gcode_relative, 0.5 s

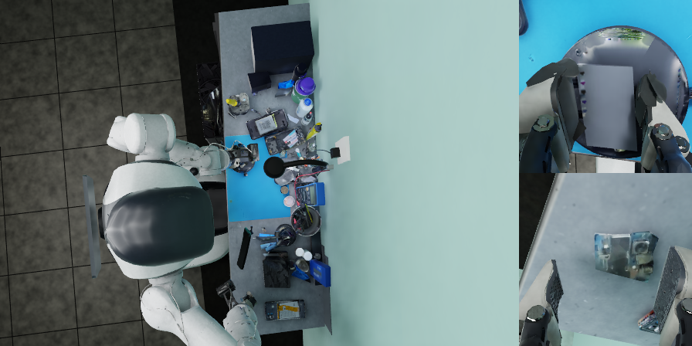R 185 -392 26, 1 1 -100, 90 44 1, 69. L 256 197 47, 50 10 -86, 0 -99 -12, 39. Camera 276 14 1510, 3 8 -100, 99 -12 2

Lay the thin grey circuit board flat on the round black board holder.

T1 G91 G1 X6.0 Y1.8 Z1.1 A-0.6 B1.1 C0.6 S62.4
T2 G91 G1 X-2.3 Y-5.0 Z10.9 A-0.1 B0.5 C-2.0 S18.3
